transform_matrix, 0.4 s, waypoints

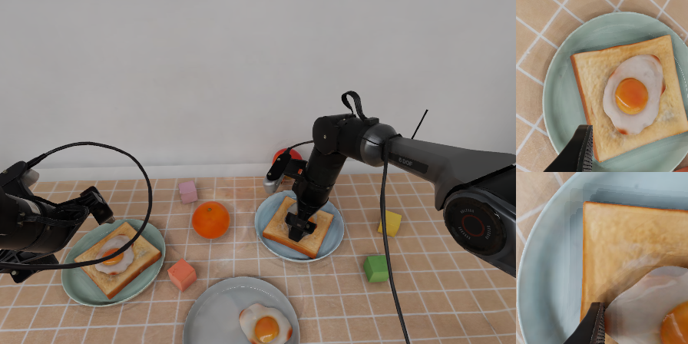R 432 -75 36, 4 16 -99, 92 -39 -2, 89. L 314 293 135, 50 0 -86, 55 -77 32, 95. Camera 18 22 544, 73 -1 -68, -1 -100 1
right matrix: 0.388 0.921 0.043 0.432 0.907 -0.390 0.157 -0.075 0.161 -0.022 -0.987 0.036; gripper: 0.089
left matrix: 0.670 0.545 0.504 0.314 0.633 -0.774 -0.004 0.293 0.388 0.322 -0.864 0.135; gripper: 0.095

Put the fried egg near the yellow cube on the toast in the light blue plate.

right matrix: 0.387 0.921 0.042 0.428 0.909 -0.389 0.150 -0.073 0.154 -0.020 -0.988 0.019; gripper: 0.085
left matrix: 0.669 0.546 0.504 0.314 0.635 -0.773 -0.006 0.293 0.386 0.324 -0.864 0.135; gripper: 0.096
